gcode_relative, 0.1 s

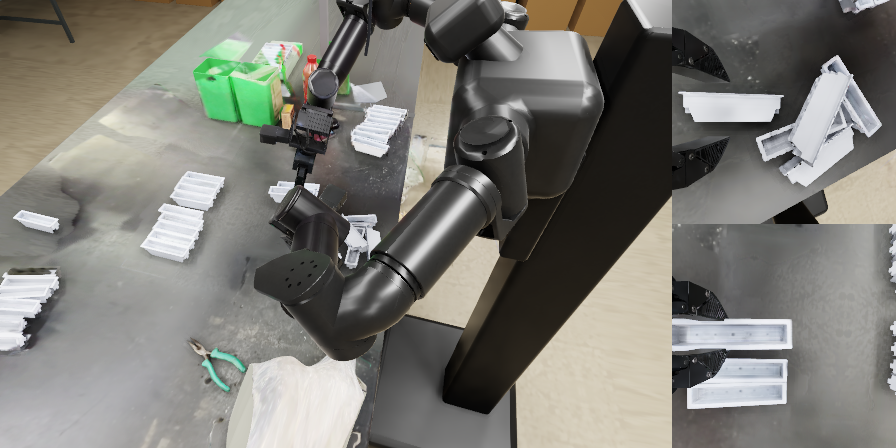R 443 -90 90, 21 4 -98, 18 -98 0, 28. L 296 119 70, -4 -35 -94, -97 25 -6, 60. Camera 82 711 893, 20 -65 -73, -96 -29 0

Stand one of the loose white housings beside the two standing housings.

T1 G91 G1 X0.4 Y-1.1 Z-5.4 A0.0 B0.0 C0.0 S17.3
T2 G91 G1 X1.5 Y0.3 Z-5.4 A0.0 B0.0 C0.0 S60.4
